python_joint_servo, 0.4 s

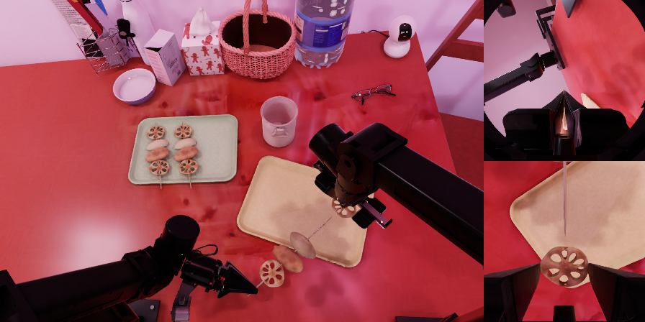R joints 34 96 78 -71 7 83, 257 -145 132, 7 -8 -99, 73 68 -1, 54. L joints -40 73 12 23 60 142, 87 42 97, -25 -92 -31, 37 20 -91, 1. Camera 2 -4 778, 48 11 -87, 7 -99 -9
right.servo_j([0.598, 1.679, 1.355, -1.233, 0.117, 1.447])
right.gripper.move(0.054)
left.servo_j([-0.698, 1.278, 0.205, 0.403, 1.053, 2.483])
left.gripper.move(0.001)

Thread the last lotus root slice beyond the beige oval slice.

right.servo_j([0.637, 1.679, 1.354, -1.239, 0.138, 1.492])
right.gripper.move(0.050)
left.gripper.move(0.000)
